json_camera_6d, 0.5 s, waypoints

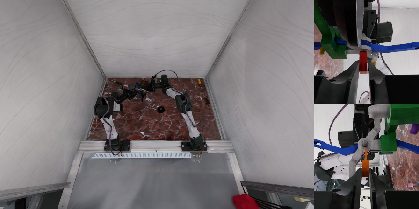R -106 -140 1025, -100 4 2, 4 51 86, 10. L -188 -113 1011, 71 -62 35, -4 -53 -85, 11. Camera 964, 1 -51 -86
{"right": {"position": [-0.106, -0.140, 1.025], "rotation": [-0.023, -0.857, 0.514, 0.039, 0.513, 0.857], "gripper": 0.010}, "left": {"position": [-0.188, -0.113, 1.011], "rotation": [-0.706, -0.584, 0.400, -0.044, -0.529, -0.848], "gripper": 0.011}}

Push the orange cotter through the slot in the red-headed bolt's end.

{"right": {"position": [-0.118, -0.141, 1.027], "rotation": [0.017, -0.862, 0.507, 0.042, 0.507, 0.861], "gripper": 0.000}, "left": {"position": [-0.188, -0.114, 1.011], "rotation": [-0.708, -0.583, 0.399, -0.044, -0.527, -0.848], "gripper": 0.000}}
